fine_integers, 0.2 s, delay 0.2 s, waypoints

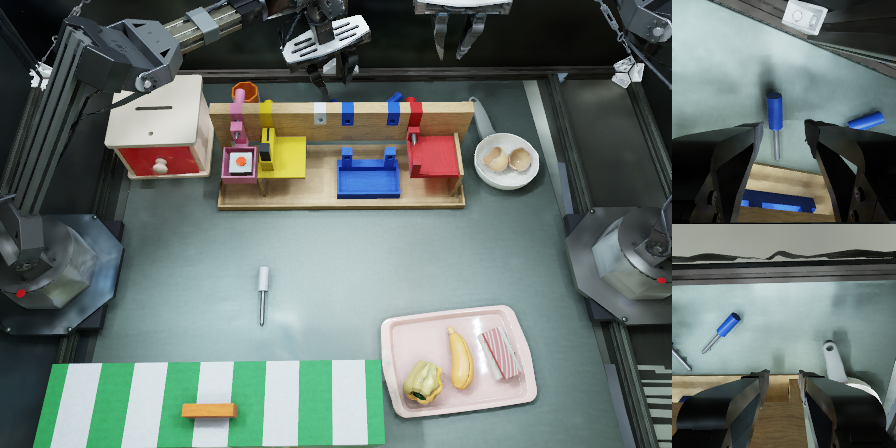R 354 -190 138, -12 1 -99, -3 -100 -1, 24. L 351 12 69, 2 -15 -99, 35 -92 15, 32. Camera -289 26 770, 44 -1 -90, -2 -100 1
35417,-19003,13844,-31248,382,1868,2364,35134,1220,6871,29398,5341,-175,3213

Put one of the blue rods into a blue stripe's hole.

35483,-18993,13777,-31245,370,1797,2286,34923,1421,6079,29528,5426,-187,3232
